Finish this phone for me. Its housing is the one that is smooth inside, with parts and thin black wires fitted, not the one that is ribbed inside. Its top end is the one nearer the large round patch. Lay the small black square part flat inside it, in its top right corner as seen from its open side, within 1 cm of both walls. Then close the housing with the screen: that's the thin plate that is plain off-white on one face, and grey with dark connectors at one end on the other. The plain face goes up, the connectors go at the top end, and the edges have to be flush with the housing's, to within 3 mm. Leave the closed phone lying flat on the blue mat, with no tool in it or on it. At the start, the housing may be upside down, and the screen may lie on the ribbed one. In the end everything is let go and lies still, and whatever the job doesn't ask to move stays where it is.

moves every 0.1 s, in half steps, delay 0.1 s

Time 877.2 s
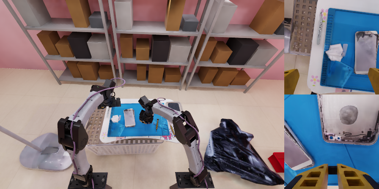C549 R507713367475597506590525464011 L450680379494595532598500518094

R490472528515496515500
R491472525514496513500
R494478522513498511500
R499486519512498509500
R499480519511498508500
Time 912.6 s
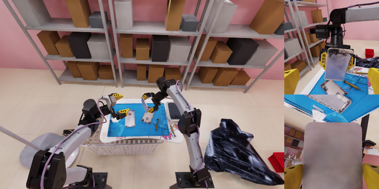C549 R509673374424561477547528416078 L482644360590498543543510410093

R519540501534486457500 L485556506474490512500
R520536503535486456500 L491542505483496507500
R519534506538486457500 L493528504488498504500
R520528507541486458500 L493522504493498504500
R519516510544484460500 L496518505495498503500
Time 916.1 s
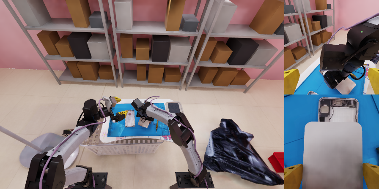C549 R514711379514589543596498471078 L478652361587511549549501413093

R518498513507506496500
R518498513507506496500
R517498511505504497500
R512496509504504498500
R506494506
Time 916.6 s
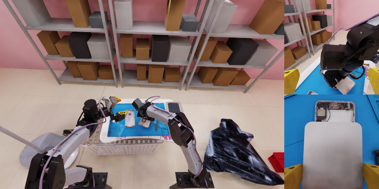C549 R516711380516588544595497470078 L478652361587511549549501413093

R501492502
R499492503
R498492501
R499494503
R499492503
R498492501
R498492501
R498492501
R498492501
R498494501
R498494501
R498494501
R498494501
R500496504
R500500509
R505508518
R508516527504500503500
R509522534
R509524534
R505524527
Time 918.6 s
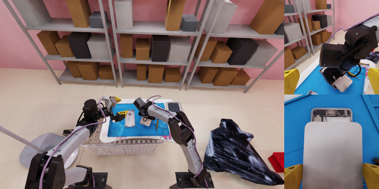C549 R518713384517588545595498468078 L478652361587511549549501413093

R502520521
R499516519
R497512520502498504500
R497512520
R496510518
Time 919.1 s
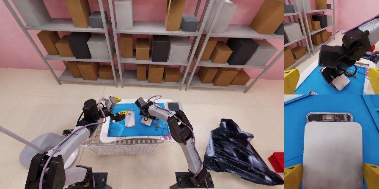C549 R520717387518587545595497468078 L478652361587511549549501413093

R495508516
R494506515
R492504511
R492502511
R491500509
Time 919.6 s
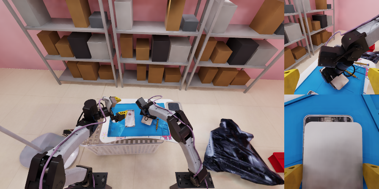C549 R521718388518587546595497468078 L478652361587511549549501413093

R491500509
R490500507
R491500509
R491500509
R491500509
R491500509
R491500509
R492500507
R493500504
R494500501
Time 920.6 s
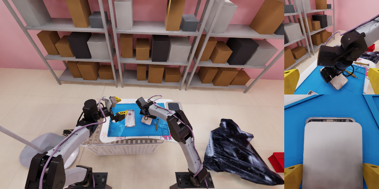C549 R520718389517587546595498468078 L478652361587511549549501413093

R496500500
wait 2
R498502501
R499502503
R502506508
R504508512
R503508514
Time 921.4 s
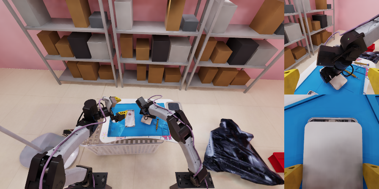C549 R520719390516587546595499469078 L478652361587511549549501413093

R503508514
R502506512
R500504509
R500502504
hold
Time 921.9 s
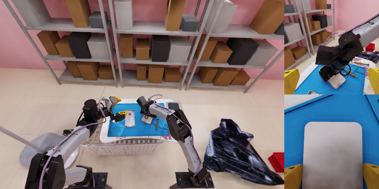C549 R521720392517587546595499468078 L478652361587511549549501413093

hold
hold
R497500499499500503516
R497500499499500503516
R500500500498500501511
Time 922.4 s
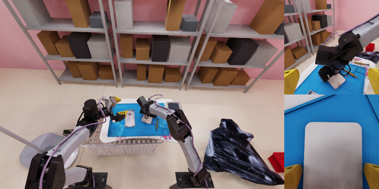C549 R521720393516587546595499469088 L478652361587511549549501413093

hold
hold
R503504496
R502496495
R502486495
R503460494
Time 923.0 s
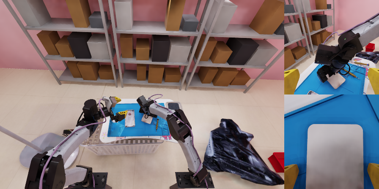C549 R520719393515587547595500469093 L478652361587511549549501413093

R503438494
R509408484
R514382475
R525360457
R530336445
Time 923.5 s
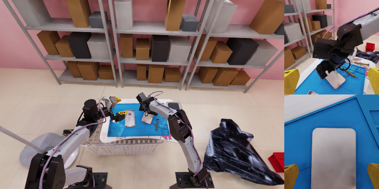C549 R521711392517588544595498469093 L478652361587511549549501413093

R524364455
R523380454
R524400451
R524420453
R519424460
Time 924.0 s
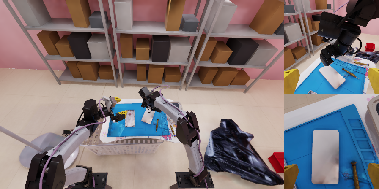C549 R525691387516588545595498469093 L478652361587511549549501413093

R512436471
R506448478506502503500
R504458482506502503500
R502462483506502503500
R502462483506502503500
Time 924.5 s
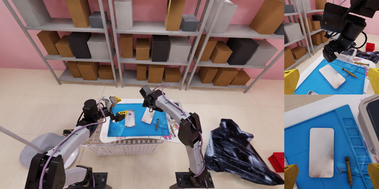C549 R527687384517588544595497469093 L478652361587511549549501413093

R502462483506502503500
R502462483506502503500
R502462483506500503500
R503468485
R504482491
R504498495
R504506495
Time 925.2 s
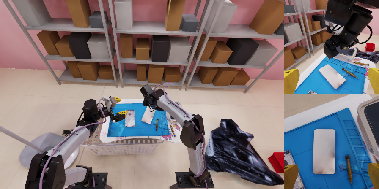C549 R526682383514587547595501469093 L478652361587511549549501413093

R504506495
R504506495
R504506495
R504506495
R504506495
R503504496
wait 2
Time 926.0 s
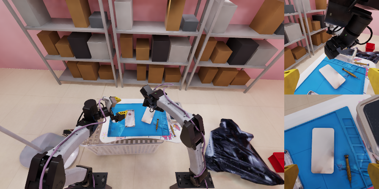C549 R527683382515588546595500469093 L478652361587511549549501413093

hold
hold
hold
hold
hold
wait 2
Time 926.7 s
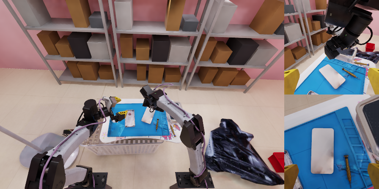C549 R527683382516587546595499469093 L478652361587511549549501413093

hold
hold
hold
hold
hold
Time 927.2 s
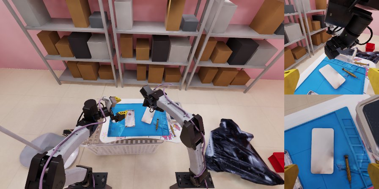C549 R527683382516587546595499469093 L478652361587511549549501413093

done
